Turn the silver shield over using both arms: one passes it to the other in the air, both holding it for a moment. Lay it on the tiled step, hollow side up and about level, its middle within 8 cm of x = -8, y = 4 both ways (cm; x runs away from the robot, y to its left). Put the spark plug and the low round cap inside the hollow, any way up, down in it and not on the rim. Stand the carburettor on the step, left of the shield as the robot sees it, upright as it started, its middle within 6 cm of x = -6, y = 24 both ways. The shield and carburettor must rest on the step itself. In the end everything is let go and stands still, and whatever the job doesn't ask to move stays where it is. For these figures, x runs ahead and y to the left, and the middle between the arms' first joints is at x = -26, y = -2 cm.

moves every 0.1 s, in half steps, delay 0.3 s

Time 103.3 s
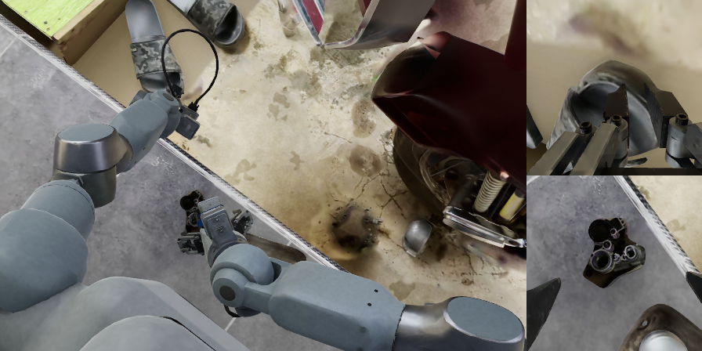C579 R472801286476589539592508539101e573708228 L443868375497589545445536425016e433724294

L523502494501500494500
L525502496501500494500
L520500497
L520500497499500496500
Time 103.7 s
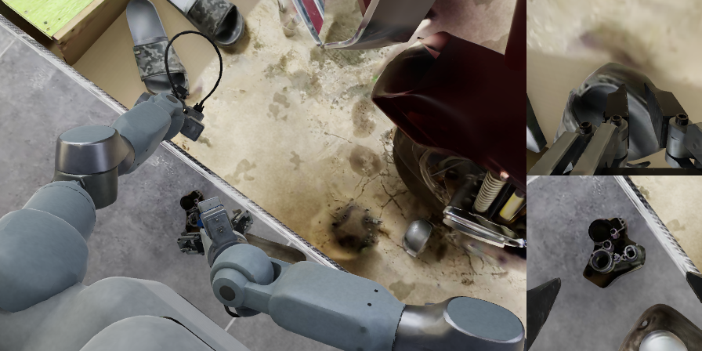C579 R472801286476589539592508539101e573708228 L447868374499589546446538425016e433725293

L523500497
L519500498501500494500
L517500499
L514502499
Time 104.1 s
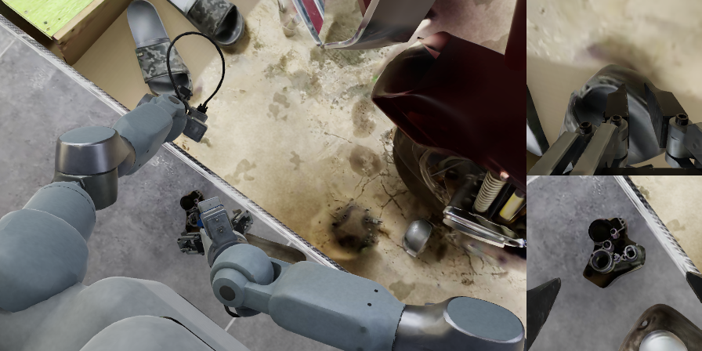C579 R472801286476589539592508539101e573708228 L449868374501589546447539425016e433725293

L512502499
L510500500
L510500500
L510500500
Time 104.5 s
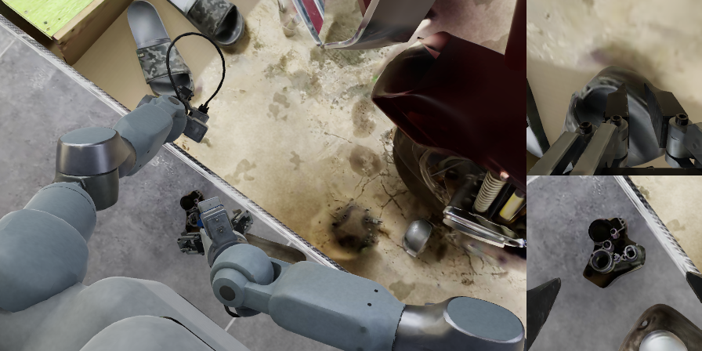C579 R472801286476589539592508539101e573708228 L450868374502589546448540425016e433725293

L510500500
L510498500
L507498499
hold
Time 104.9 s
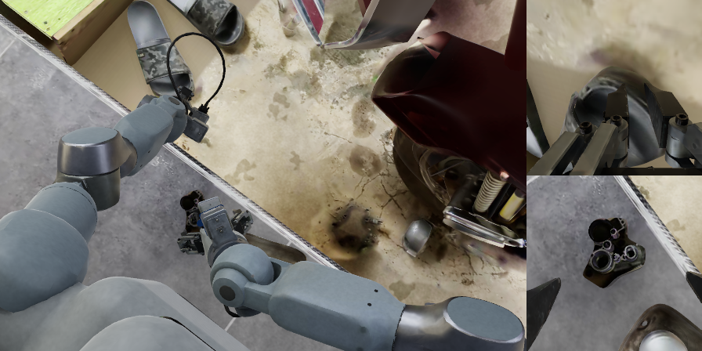C579 R472801286476589539592508539101e573708228 L451869374502589546448540425016e434725293

L493500501
L493500501
L493500501
L493500501
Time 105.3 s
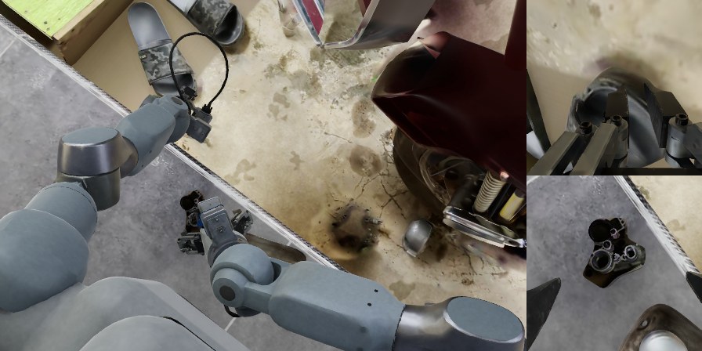C579 R472801286476589539592508539101e573708228 L453868374503589546448541425016e434725293

L494500499
L496500501
hold
hold
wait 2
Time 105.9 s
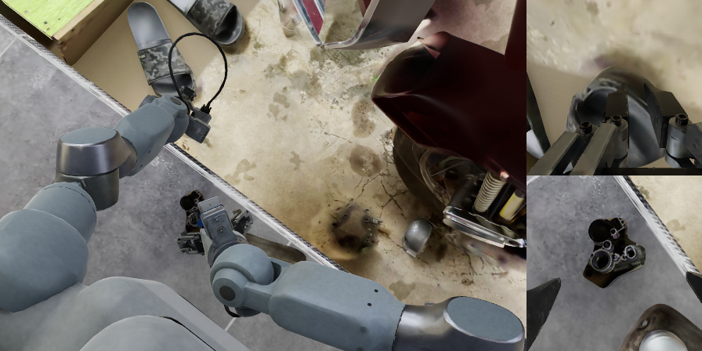C579 R472801286476589539592508539101e573708228 L452868374503589546448541425016e433725293

L503500500500500500535
L503500500500500500535
L506500501500500500525
L507498502500500500508
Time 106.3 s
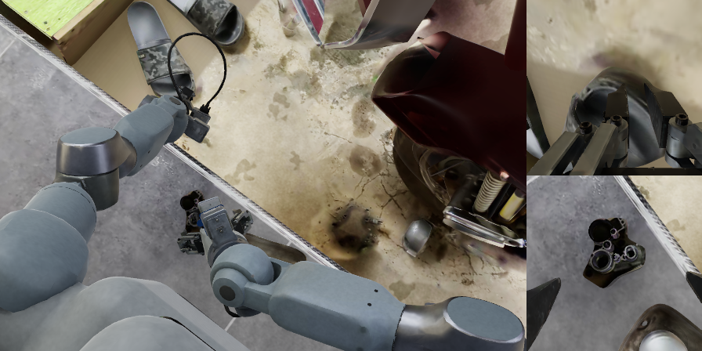C579 R472801286476589539592508539101e573708228 L451868374503589546448540425025e434725293

L506498501
hold
hold
L493500501
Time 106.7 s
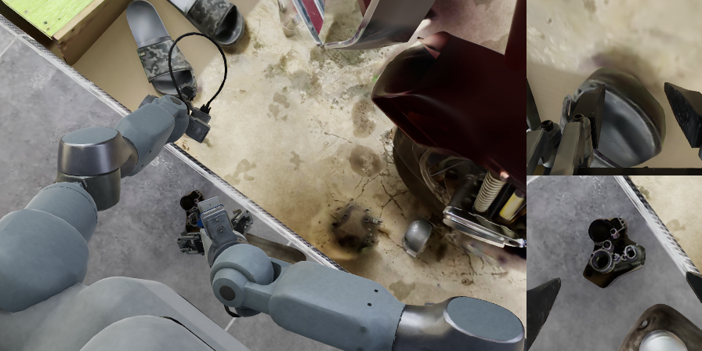C579 R472801286476589539592508539101e573708228 L452868374503589546448540425050e434725293

L496474498
L498448497
L518418491
L545402480501504494500
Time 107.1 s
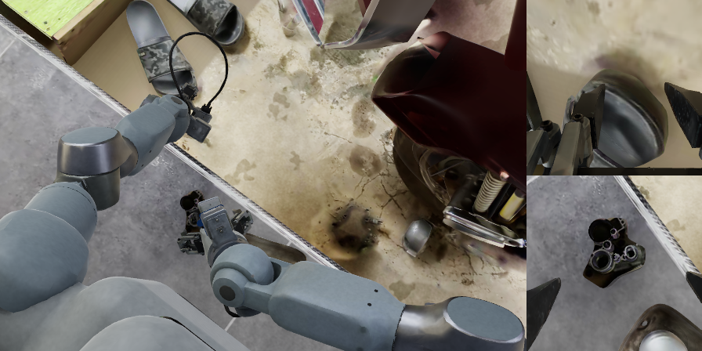C579 R472801286476589539592508539101e573708228 L451867374501589546448540424050e428723294

L560396473499504493540
L560396466498504494540
L569400461499504496540
L570404460499502496522e460474501
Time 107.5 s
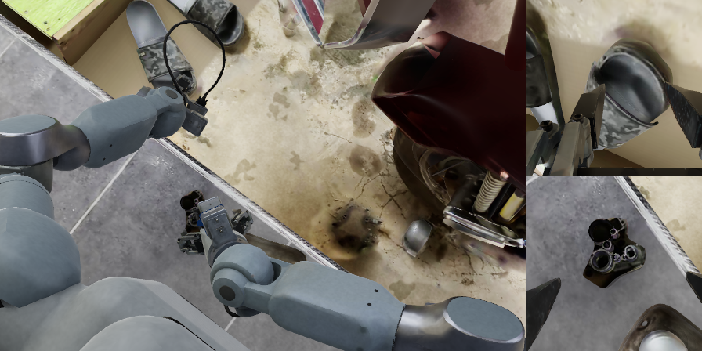C579 R472801286476589539592508539101e573708228 L453846372500589546448540424070e406715296

L570412460499502496510e472484497
L561416465
L538448480
L521480494
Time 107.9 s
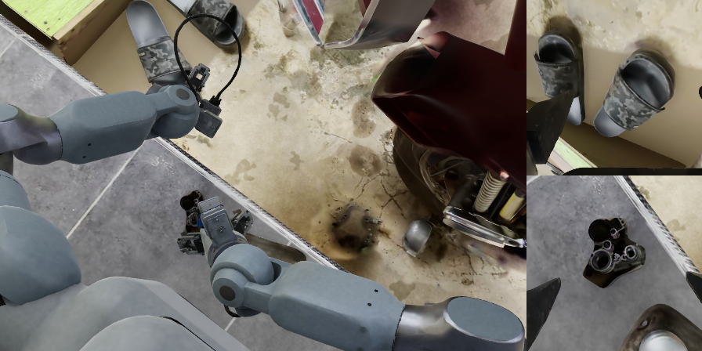C579 R472801286476589539592508539101e573708228 L464828364501589546448540424101e397709298

L503496500
L501496502
hold
hold
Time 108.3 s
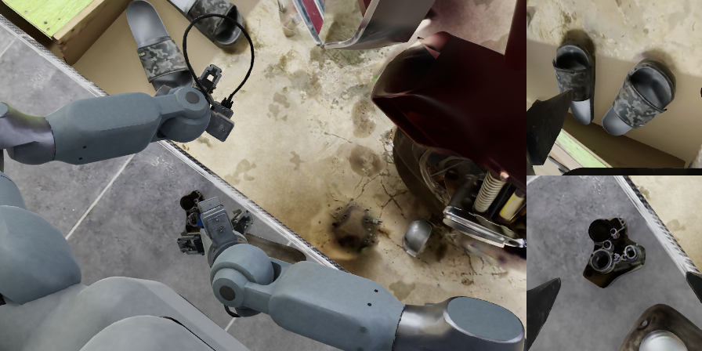C579 R472801286476589539592508539101e573708228 L467824363503589546448540425101e395707298

hold
hold
hold
hold
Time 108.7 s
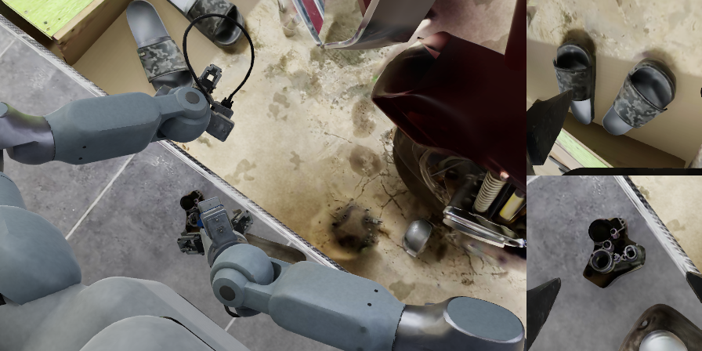C579 R472801286476589539592508539101e573708228 L467823363503589546448540425101e395707298

hold
hold
hold
hold
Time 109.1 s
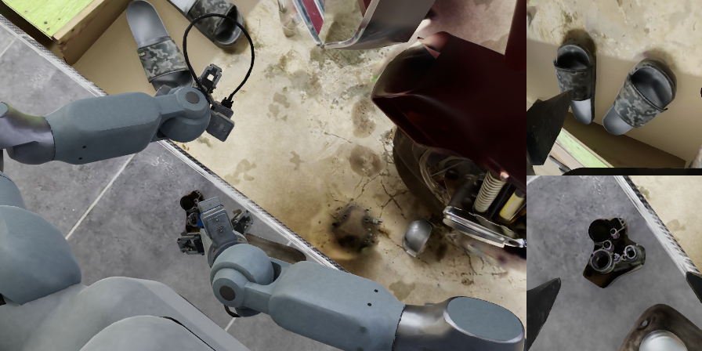C579 R472801286476589539592508539101e573708228 L467823363503589546448540425101e395707298

hold
hold
hold
hold
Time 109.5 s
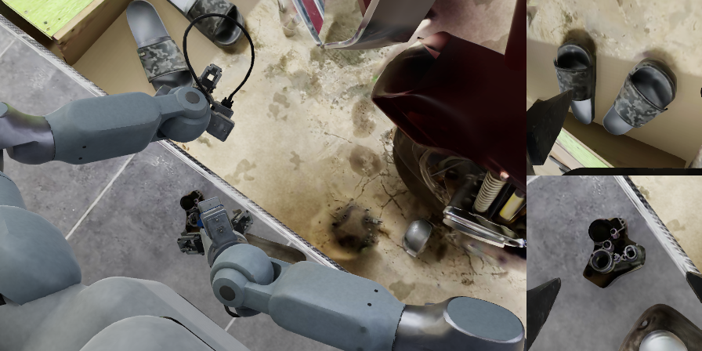C579 R472801286476589539592508539101e573708228 L467823363503589546448540425101e395707298

done
